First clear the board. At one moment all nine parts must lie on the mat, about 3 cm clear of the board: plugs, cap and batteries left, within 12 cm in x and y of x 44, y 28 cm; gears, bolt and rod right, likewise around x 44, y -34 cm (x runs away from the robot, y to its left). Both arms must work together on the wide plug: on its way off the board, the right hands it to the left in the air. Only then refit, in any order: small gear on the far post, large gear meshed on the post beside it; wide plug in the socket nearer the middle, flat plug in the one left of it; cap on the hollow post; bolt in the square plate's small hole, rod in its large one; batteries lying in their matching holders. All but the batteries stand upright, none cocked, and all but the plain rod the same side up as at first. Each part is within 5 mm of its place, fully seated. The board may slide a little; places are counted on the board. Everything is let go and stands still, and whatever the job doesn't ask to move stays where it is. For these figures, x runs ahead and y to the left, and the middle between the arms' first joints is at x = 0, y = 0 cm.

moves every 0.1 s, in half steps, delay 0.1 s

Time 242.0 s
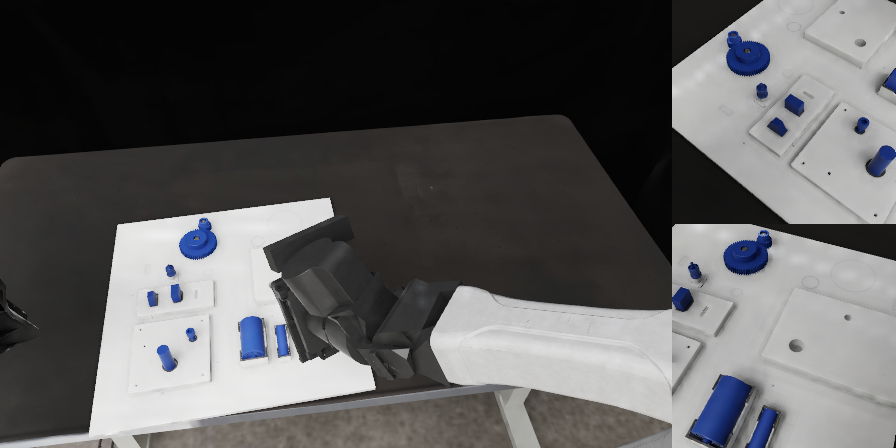C547 R489650345458562566585501553034 L405645342554560559574500433030

done
